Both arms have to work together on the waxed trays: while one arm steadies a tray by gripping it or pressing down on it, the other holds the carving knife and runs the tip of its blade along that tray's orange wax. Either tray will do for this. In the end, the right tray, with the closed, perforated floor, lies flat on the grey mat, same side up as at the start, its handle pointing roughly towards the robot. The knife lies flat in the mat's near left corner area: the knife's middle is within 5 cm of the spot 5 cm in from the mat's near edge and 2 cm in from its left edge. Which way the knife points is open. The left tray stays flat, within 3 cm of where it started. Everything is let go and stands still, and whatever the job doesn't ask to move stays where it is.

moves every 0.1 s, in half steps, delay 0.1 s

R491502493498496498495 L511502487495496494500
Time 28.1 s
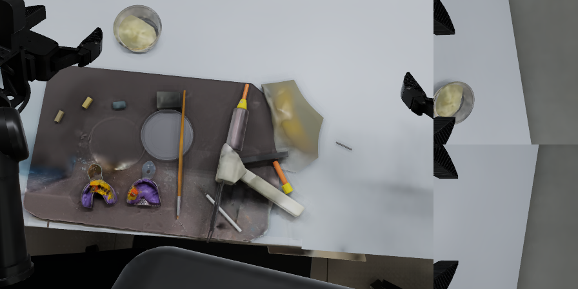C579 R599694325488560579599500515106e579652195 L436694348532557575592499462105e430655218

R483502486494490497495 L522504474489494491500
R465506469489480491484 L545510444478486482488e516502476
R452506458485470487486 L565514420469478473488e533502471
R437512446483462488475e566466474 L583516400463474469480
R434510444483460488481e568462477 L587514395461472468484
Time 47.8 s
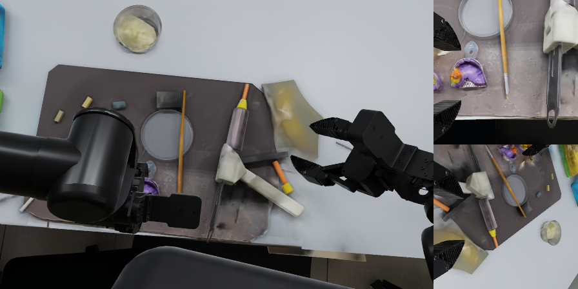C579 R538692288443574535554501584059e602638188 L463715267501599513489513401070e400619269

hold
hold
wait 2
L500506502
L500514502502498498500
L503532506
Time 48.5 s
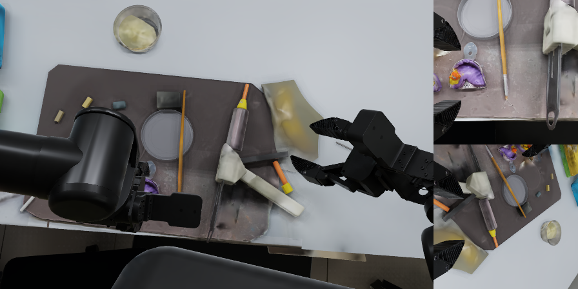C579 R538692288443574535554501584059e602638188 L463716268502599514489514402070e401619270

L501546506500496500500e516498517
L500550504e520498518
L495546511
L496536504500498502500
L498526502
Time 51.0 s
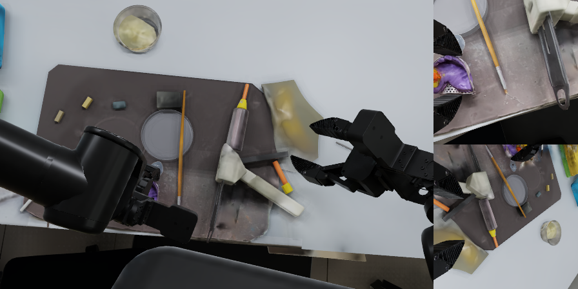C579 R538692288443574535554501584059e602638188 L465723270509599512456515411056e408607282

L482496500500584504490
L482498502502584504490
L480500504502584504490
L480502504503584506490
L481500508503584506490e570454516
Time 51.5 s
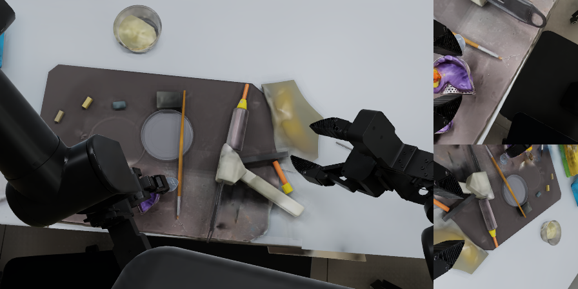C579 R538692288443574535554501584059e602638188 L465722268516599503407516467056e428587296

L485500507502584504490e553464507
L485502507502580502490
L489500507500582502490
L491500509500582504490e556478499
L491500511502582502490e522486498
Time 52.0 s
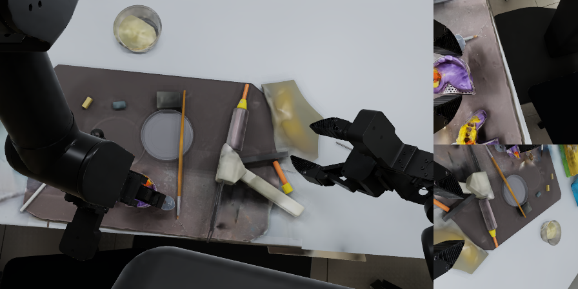C579 R538692288443574535554501584059e602638188 L464722268513599492411515543056e448578298

L495504511502580500490
L497506510502580500490
L497510508502580502490e506504499
L501512510502578500490e494510501
L509520505500564498490
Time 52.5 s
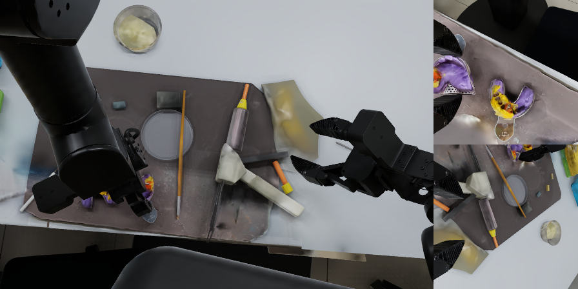C579 R538692288443574535554501584059e602638188 L462723270503599487465514593056e453577298

L506524501498550500490
L504524496498532500490e490528501
L506522497500516498490e476528502
L504514496
L504508496
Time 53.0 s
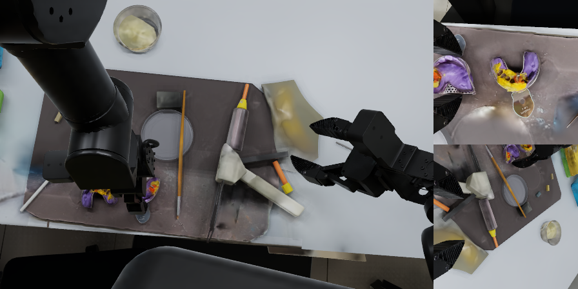C579 R538692288443574535554501584059e602638188 L462728270499599486498514599056e452582298

L502504498500500500515e466512501
L502502498500500500516e456514502
L508502497498498498513
L508500497500500500506
hold
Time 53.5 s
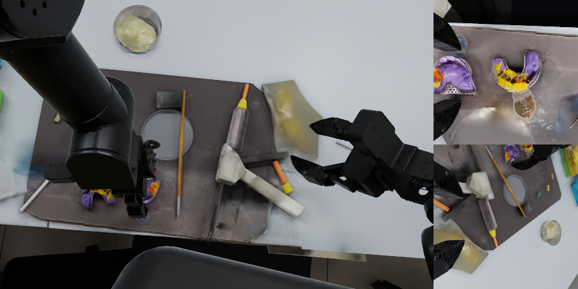C579 R538692288443574535554501584059e602638188 L463729270499599486498514599069e447584298

hold
hold
hold
hold
hold
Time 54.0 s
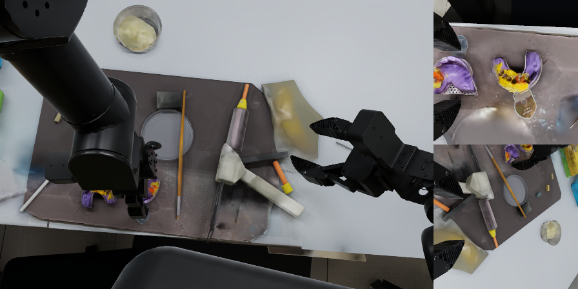C579 R538692288443574535554501584059e602638188 L463729270499599486498514599070e447584298

L500492502
L500482502
L499458508e454470500
L499440510502498500500e438458498
L503426510508494497500
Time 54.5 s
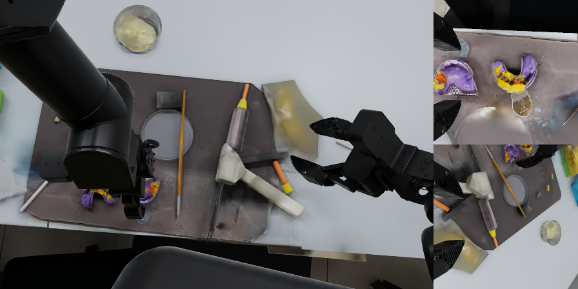C579 R538692288443574535554501584059e602638188 L462724270498599486498514599070e442580298

L500420504514494497500
L492424501514492499500e442448485
L490430499514492501500e440458484
L498450498510494499500
L502466498508496499500
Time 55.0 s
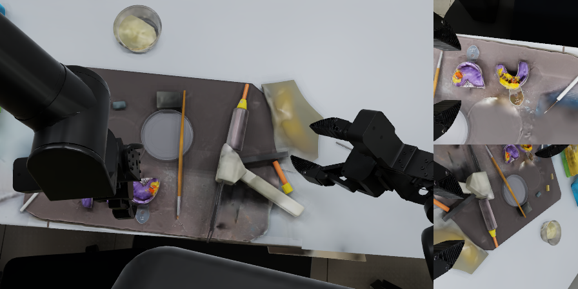C579 R538692288443574535554501584059e602638188 L460706271499600497492503600070e429568295

L498484500
L500494500
hold
hold
hold
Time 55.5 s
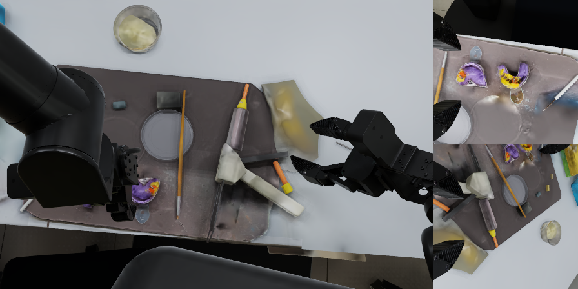C579 R538692288443574535554501584059e602638188 L460703270500600499491501600070e428566295

hold
hold
hold
hold
hold
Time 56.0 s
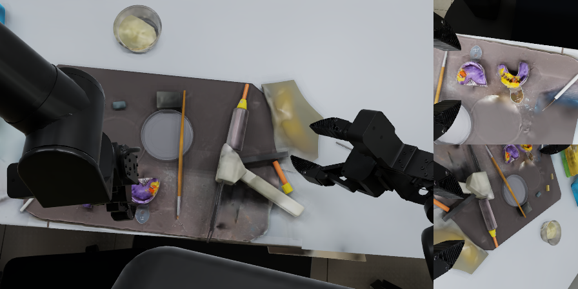C579 R538692288443574535554501584059e602638188 L460703271500600500491500600070e428566295

hold
hold
hold
hold
hold
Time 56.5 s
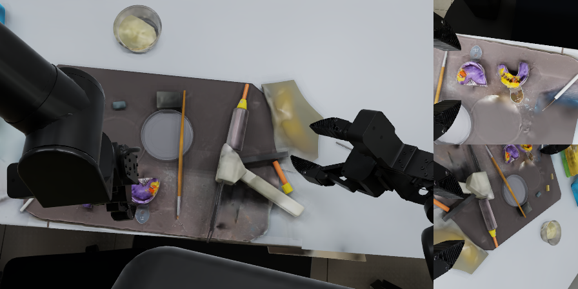C579 R538692288443574535554501584059e602638188 L460703271500600500491500600070e428566295

done
